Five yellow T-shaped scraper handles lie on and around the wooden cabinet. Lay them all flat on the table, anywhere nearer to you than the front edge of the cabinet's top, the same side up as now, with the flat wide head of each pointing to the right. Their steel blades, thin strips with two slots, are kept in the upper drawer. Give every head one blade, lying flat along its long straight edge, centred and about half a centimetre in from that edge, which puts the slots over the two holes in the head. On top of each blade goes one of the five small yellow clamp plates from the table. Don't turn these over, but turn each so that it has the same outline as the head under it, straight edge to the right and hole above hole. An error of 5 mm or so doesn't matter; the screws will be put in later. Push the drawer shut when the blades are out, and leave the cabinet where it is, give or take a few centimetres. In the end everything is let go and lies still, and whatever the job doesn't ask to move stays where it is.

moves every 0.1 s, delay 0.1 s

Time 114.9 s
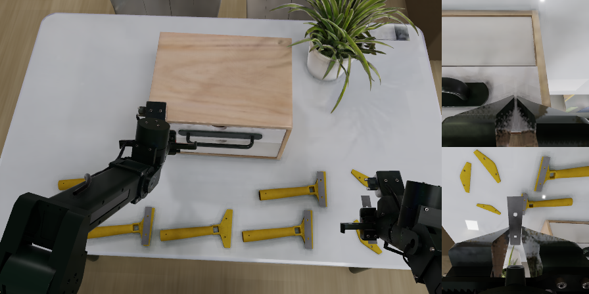C567 R569689290500593537400499502017 L459704344506569573400501507004

R450528506500503501490 L465497446497499501500
R447530507500504501490 L452496444497498501500
R446529508500504501490 L449494446497499501500
R447529508501505502490 L450493446497499502500
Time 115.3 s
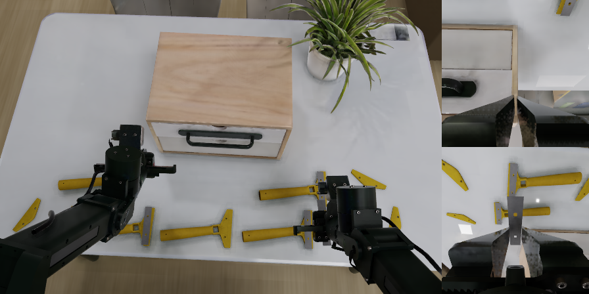C567 R548701291497594535400496501017 L447698328505566575400502506004

R447529508501505502490 L450495444497499502500
R447529508501505502490 L451495444497500501500
R446529509501505501490 L452496444496500501500
R446528509501505501490 L458498448496500501500
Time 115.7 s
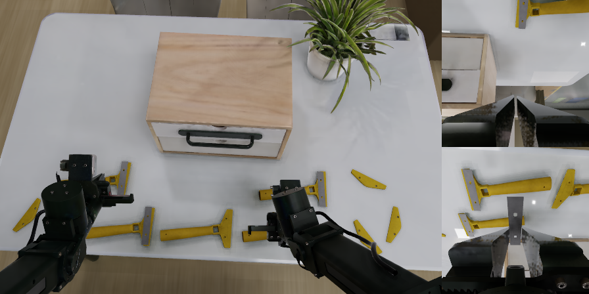C567 R526713292495594533400493503017 L427691310502563577400500503004

R448528508501505501490 L464502450494501500500
R453526507500504501490 L474505458494501500500
R458525505500504500490 L482507464494501499500
R468525504500503500490 L493511475493502498500
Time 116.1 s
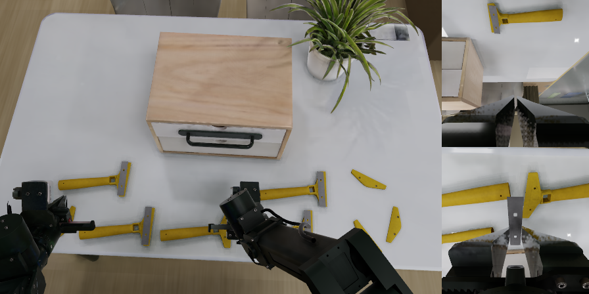C567 R506724294493594533401490505017 L412686297500562579400498501004

R476527503501503499490 L501512484493502498500
R489526503501503499490 L505513488493501498500
R498525502 L504512489494500498500
R502519502 L504511489495500498500
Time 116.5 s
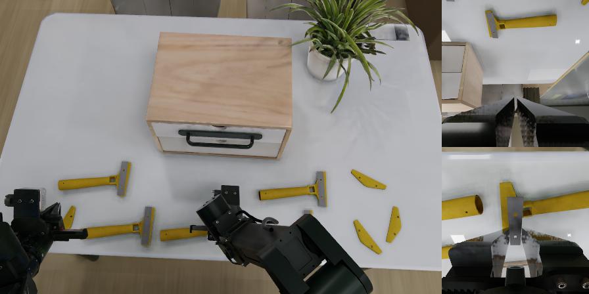C567 R497734295492594532401489507017 L410686295501563578400498502004

R503514502 L504511490495500498500
R503506502 L503509492496500498500
R503503502 L502506495497500499500
R504501501 L502504497
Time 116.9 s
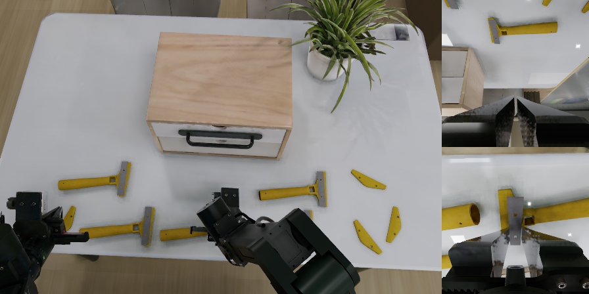C567 R496738295492594533401489507017 L411688293502565576400500502004

R504502500 L501502498
R504502500
R504502500
R504501500
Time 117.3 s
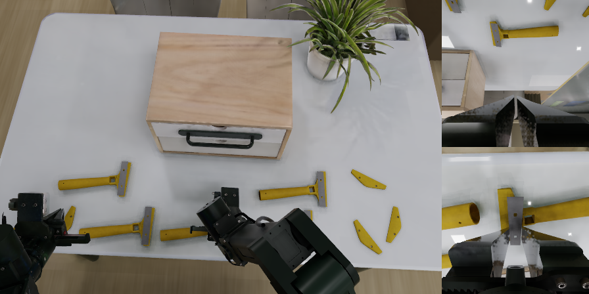C567 R497738295492594533401489508017 L412689292502566575400500503004

R502501499
R502501499
hold
hold
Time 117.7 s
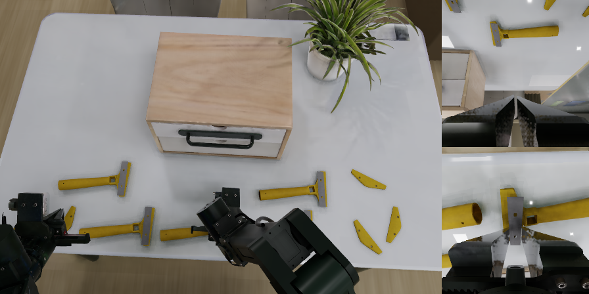C567 R497738295494594534401490508017 L411689292502566575400500503004

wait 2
R500502500
R500504500
R500503501
R499501502
R498499502501500500514
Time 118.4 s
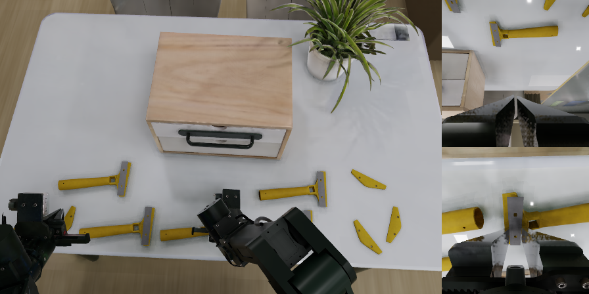C567 R498739295494594533401491508017 L411689292502566575400500502004

R499499502501500500508
hold
hold
R501486501
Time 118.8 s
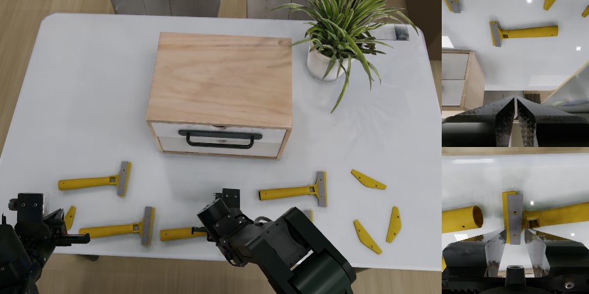C567 R498739295495594533401491509025 L411689292502566575400500502004

R503473501500499500500
R524475507497491500524
R546486512495484498524
R563497514492479497513
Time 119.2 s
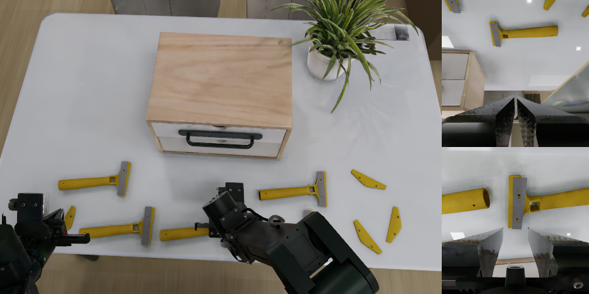C567 R503732298493594532400491504041 L411689292502566575400500502004

R560498514493475497500
R558498515493474497500
R558498515493474497500
R558499515493474497500
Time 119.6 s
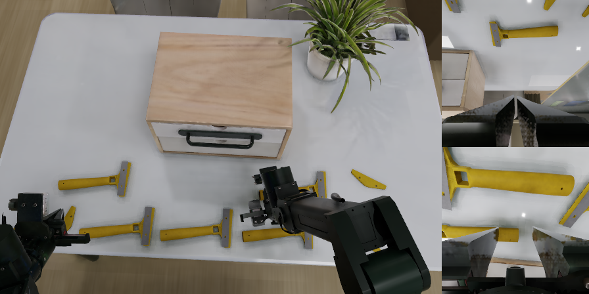C567 R528731305491597522402496480048 L411689292502566575400500502004

R558502512493474497500
R558503512493474497500
R557503513493474497500
R557503513493475497500
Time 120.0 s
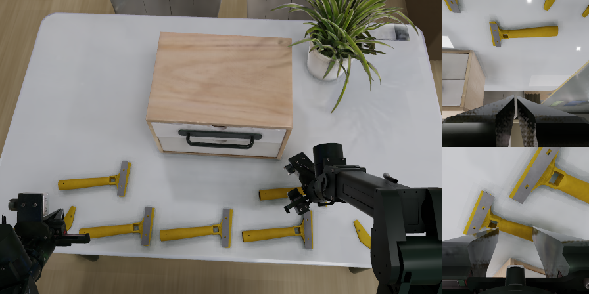C567 R552732313493599513411499454048 L411689292502566575400500502004

R556504512494475497500
R557505512494476496500
R557505512494477496500
R550505510495479497500
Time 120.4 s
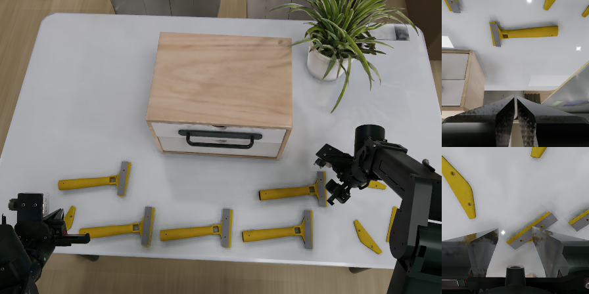C567 R576733320497600506427502431048 L411689292502566575400500502004

R544505508495481498500
R534505507496484498500
R528504505496486499500
R513503501497491501500
